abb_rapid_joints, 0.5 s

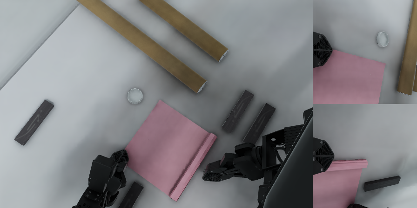R joints 30 -55 54 -140 49 33 15, 128 -27 42, 37 58 -73, 85 9 51, 0. L joints 6 42 -28 -116 2 31 -39, 331 81 18, 25 -68 -69, -94 -34 0, 0. Camera 194 96 844, 19 -22 -96, -76 -66 0
T_ROB_R: MoveAbsJ [30.5,-55.4,54.1,-139.6,48.6,32.7,15.5], vmax, fine, tool0;
T_ROB_R: g_MoveTo 0.0;
T_ROB_L: MoveAbsJ [5.7,41.8,-28.2,-115.8,2.5,30.6,-39.3], vmax, fine, tool0;
T_ROB_L: g_MoveTo 0.0;

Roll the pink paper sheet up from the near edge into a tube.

T_ROB_R: MoveAbsJ [30.1,-53.7,53.3,-136.6,47.9,30.8,15.4], vmax, fine, tool0;
T_ROB_L: MoveAbsJ [5.8,41.7,-28.4,-115.7,2.4,31.3,-39.2], vmax, fine, tool0;
